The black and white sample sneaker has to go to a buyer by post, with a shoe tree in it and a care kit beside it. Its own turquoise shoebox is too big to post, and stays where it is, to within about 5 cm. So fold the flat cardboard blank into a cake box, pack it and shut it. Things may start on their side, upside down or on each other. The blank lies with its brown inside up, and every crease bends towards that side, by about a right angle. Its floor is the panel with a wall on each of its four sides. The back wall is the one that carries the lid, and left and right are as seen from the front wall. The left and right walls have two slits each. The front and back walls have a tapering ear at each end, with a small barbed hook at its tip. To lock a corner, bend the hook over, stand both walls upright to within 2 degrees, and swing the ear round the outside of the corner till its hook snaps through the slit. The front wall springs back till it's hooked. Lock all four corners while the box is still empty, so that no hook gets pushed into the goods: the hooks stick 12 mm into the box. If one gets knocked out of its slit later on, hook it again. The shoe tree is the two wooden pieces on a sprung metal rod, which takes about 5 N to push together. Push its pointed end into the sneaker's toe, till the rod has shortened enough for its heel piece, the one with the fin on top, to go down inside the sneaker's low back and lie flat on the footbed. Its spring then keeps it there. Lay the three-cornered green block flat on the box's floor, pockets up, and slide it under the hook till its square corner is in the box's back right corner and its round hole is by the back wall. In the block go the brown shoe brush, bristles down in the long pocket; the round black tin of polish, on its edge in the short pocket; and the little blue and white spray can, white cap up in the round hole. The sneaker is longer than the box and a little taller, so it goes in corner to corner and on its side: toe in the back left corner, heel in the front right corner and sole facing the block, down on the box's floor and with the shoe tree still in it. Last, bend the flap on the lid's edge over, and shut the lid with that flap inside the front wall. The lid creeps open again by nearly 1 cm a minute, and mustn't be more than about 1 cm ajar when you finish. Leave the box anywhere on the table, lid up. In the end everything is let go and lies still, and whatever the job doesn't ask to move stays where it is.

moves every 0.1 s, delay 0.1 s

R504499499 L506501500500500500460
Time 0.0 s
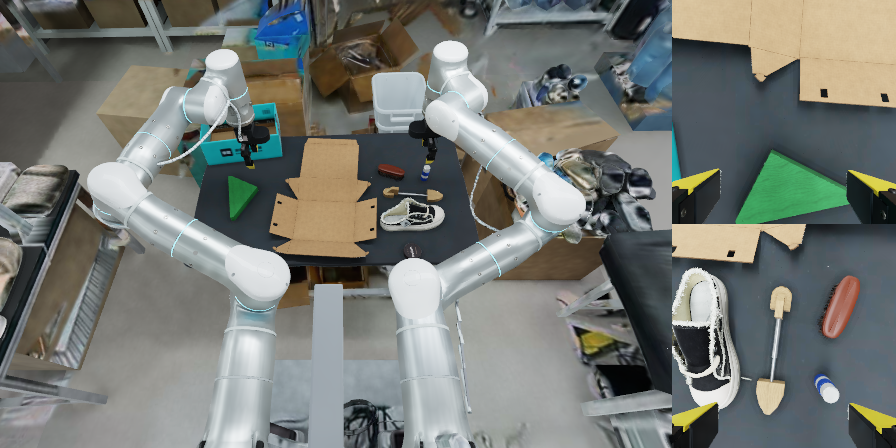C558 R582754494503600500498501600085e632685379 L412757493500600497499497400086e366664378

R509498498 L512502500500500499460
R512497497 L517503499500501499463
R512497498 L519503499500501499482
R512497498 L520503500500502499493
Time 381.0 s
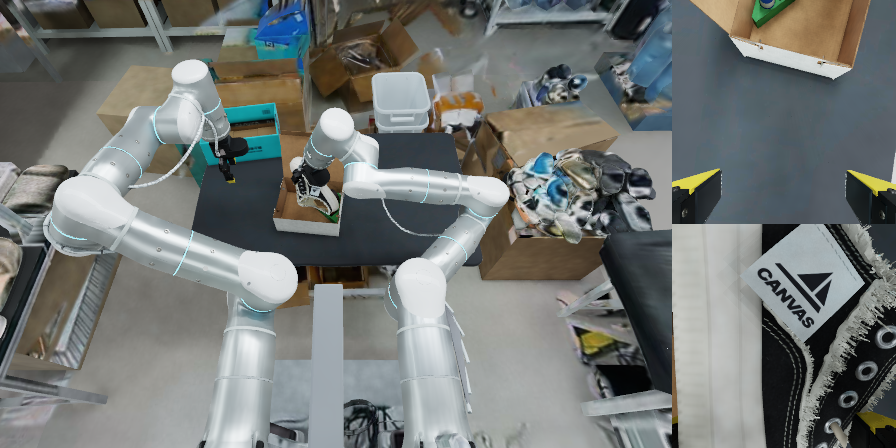C558 R462761472468590529423493437080e607721412 L397748468500600500512500401085e372641348

R493504499
R495503500501498500490
R495503500
R495502500501498501490
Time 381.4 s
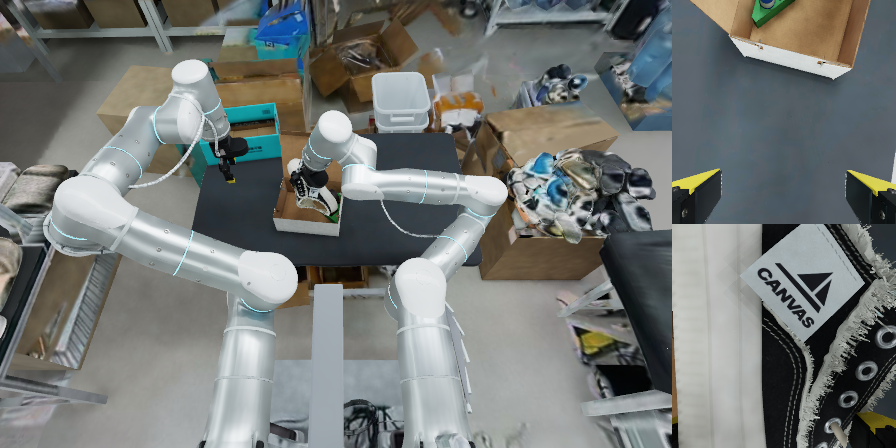C558 R459763472467590529425494435080e606721412 L397748468500600500512500401085e372641348

R495502500
R497502500
R497502500501499500490
R496501500
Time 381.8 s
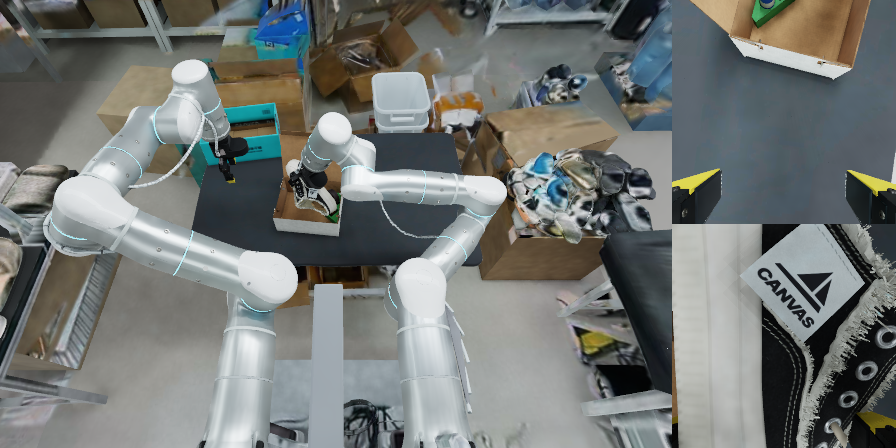C558 R458764472466590529426494433080e606721412 L397748468500600500512500401085e372641348

R497501500
R497501500500498500490
R496501500
R496501500
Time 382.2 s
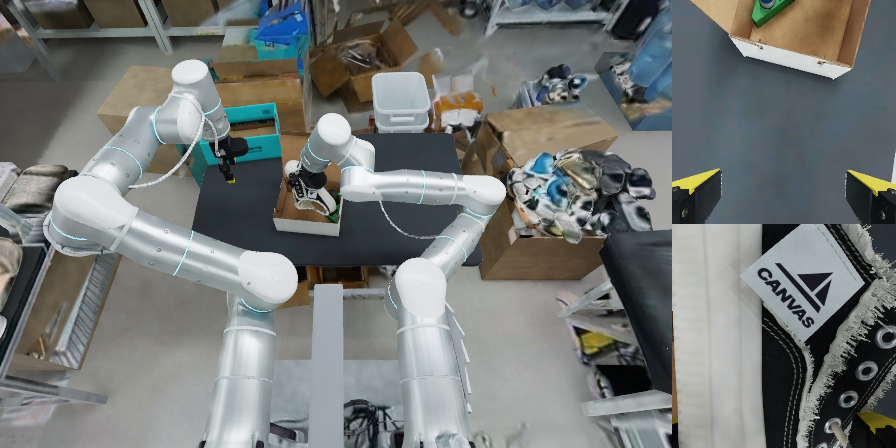C558 R457765472466590529427494432080e606721413 L397748468500600500512500401085e372641348

R496501500501499501490
R496500501
R498502500501499500490
R497501500
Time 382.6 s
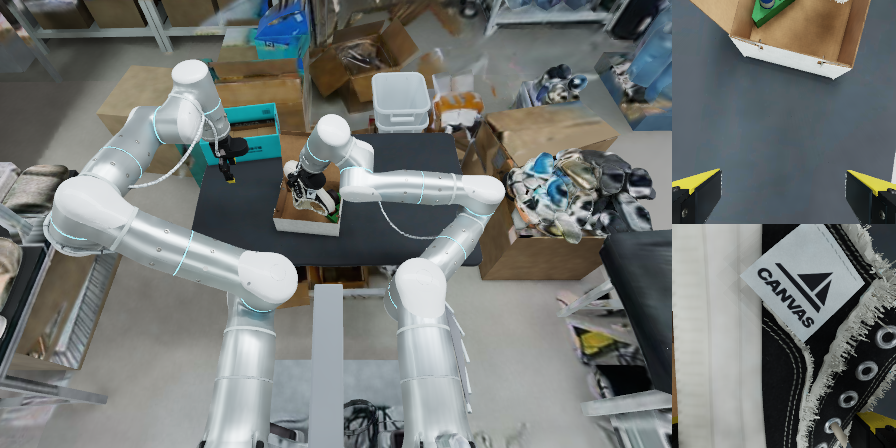C558 R456766472465589529428494431080e605721413 L397748468500600500512500401085e372641348

R497500499
R498500499
hold
hold
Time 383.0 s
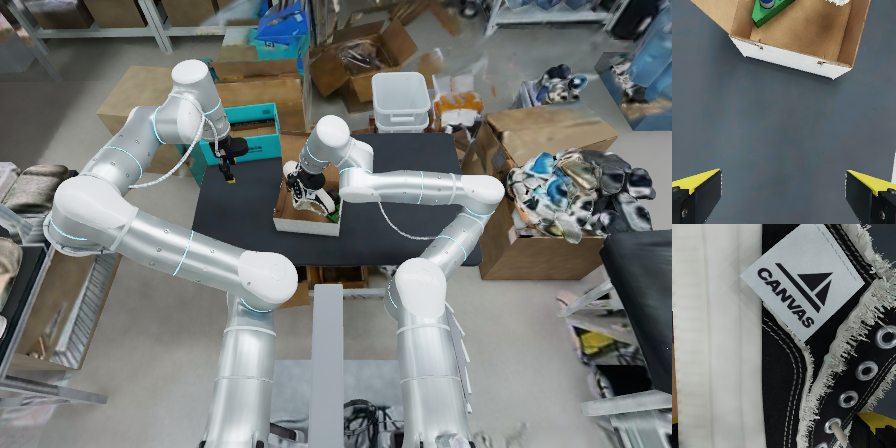C558 R456766472465589529428494431080e605721413 L397748468500600500512500401085e372641348

R499498500
R499498500
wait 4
R499505500500499500490
R499512499
R502519499499499498490
R503521499498499498490
R502514500
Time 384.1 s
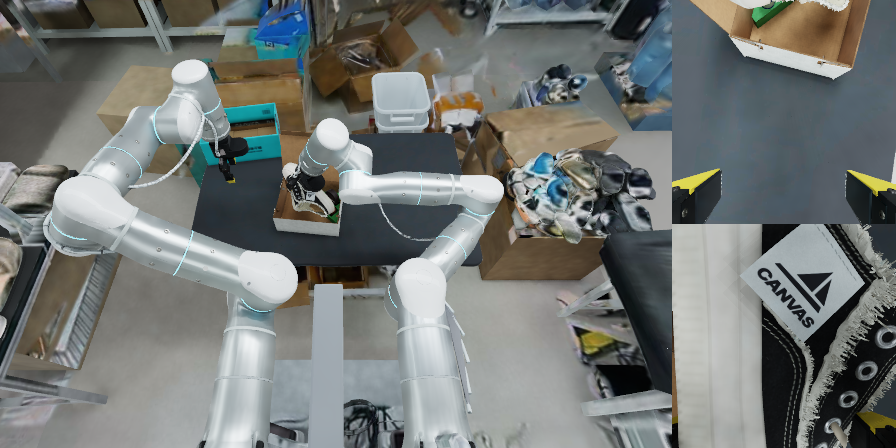C558 R455769472465589529429495430080e605721413 L397748468500600500512500401085e372641348

R503515500
R502517500499500499490
R503520499
R503520500498500498490
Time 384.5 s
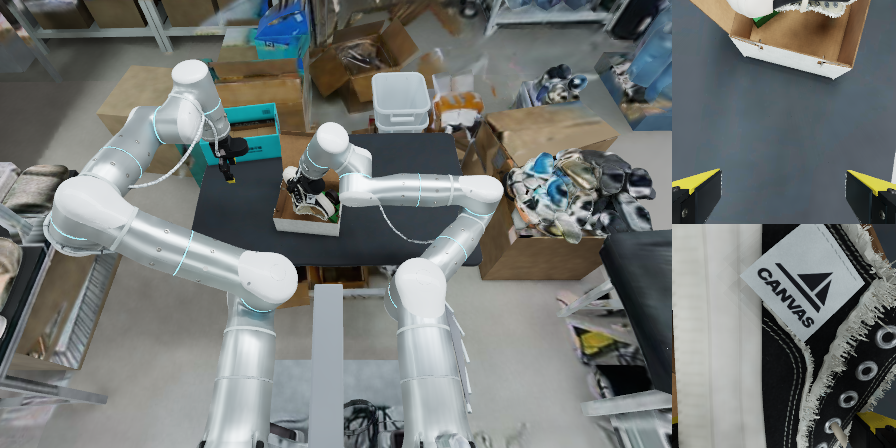C558 R455774471465589528430494429080e605721413 L397748468500600500512500401085e372641348

R503514500
R502513501
R501515500
R502519499
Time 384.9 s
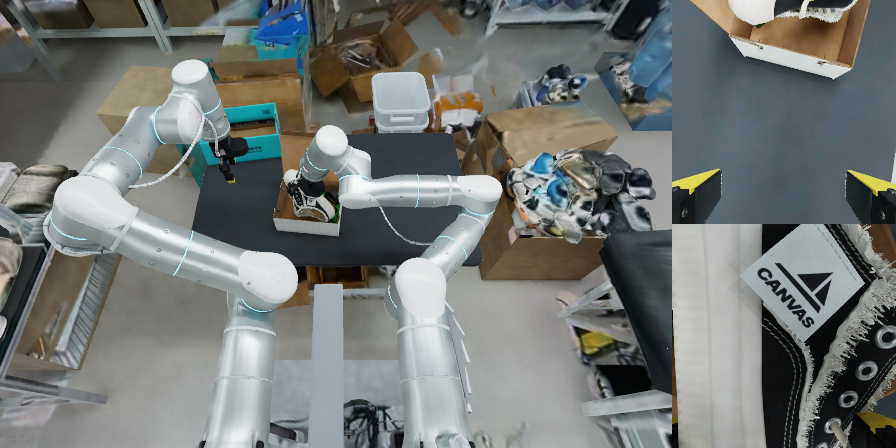C558 R455778471466590527430494429080e605721413 L397748468500600500512500401085e372641348

R503517499
R504517500
R503516500
R505517499
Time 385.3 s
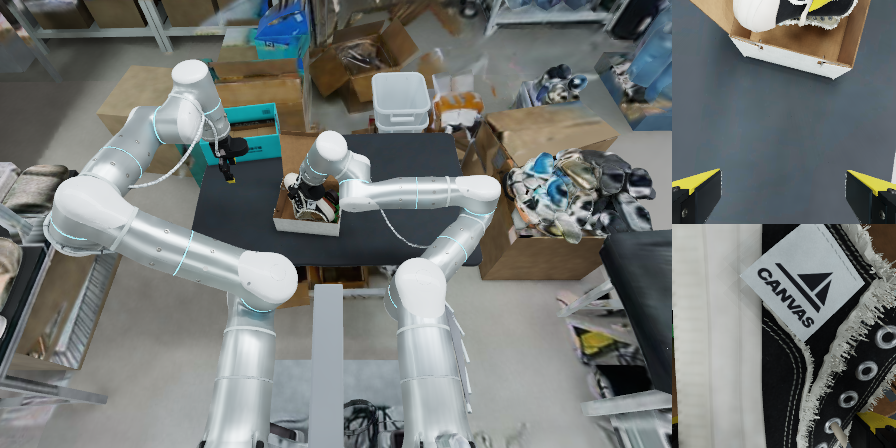C558 R455784471466590527430494429080e605722413 L397748468500600500512500401085e372641348

R504516499
R504515500
R504515499
R504511500
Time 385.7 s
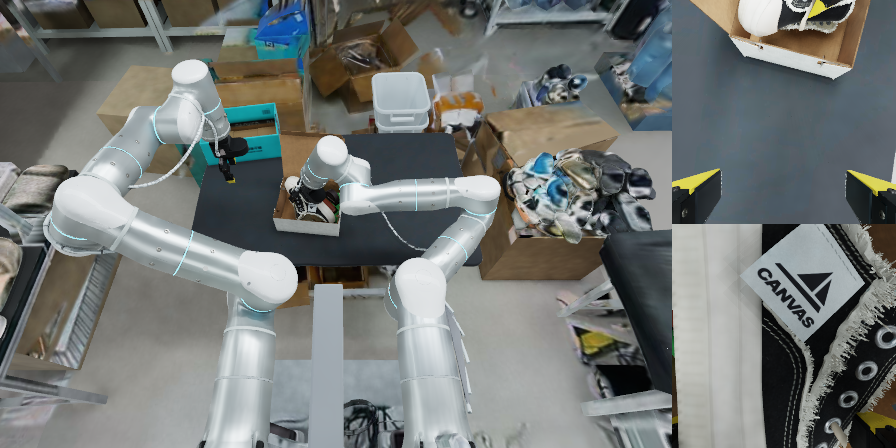C558 R455788470466590527430494429080e605722413 L397748468500600500512500401085e372641348

R504510500
R504509500499500498490
R504509500
R502507501498500498490
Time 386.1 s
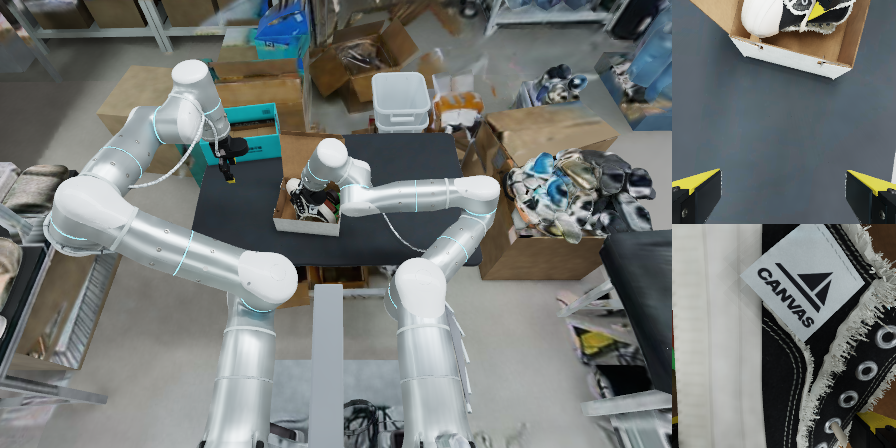C558 R456791470467591526430494429080e605722413 L397748468500600500512500401085e372641348

R501507501497500498490
R500505503498500498490
R499503503499500498490
R499503502498500498490
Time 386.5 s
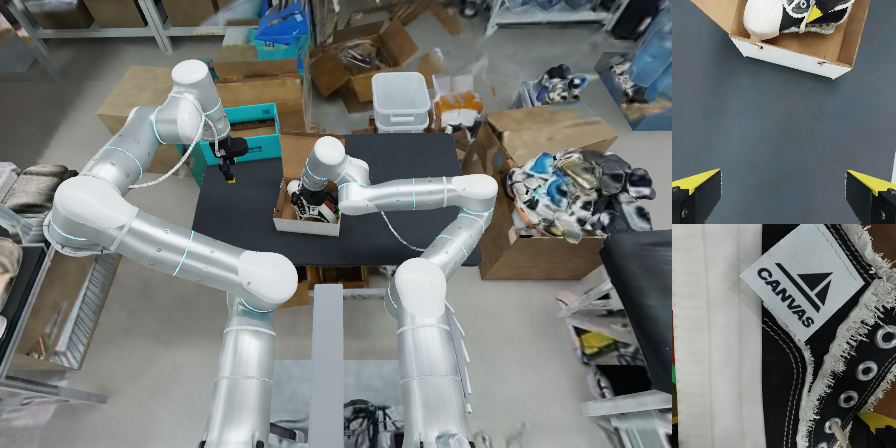C558 R456794470469592523430494429080e604722414 L397748468500600500512500401085e372641348

R499504502
R499502503499501499490
R499502502
R499502501498500499490
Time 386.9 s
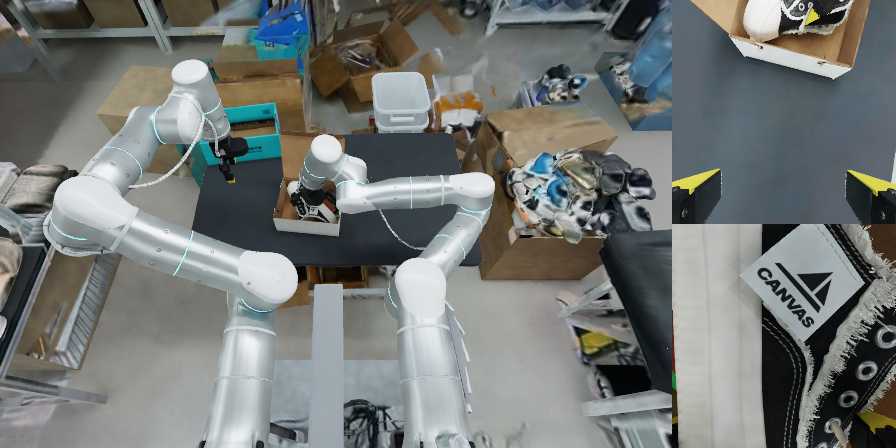C558 R456795471471593521429495429080e602722416 L397748468500600500512500401085e372641348

R500503501
R500502503499500498490
R499503502
R498502502499500499490
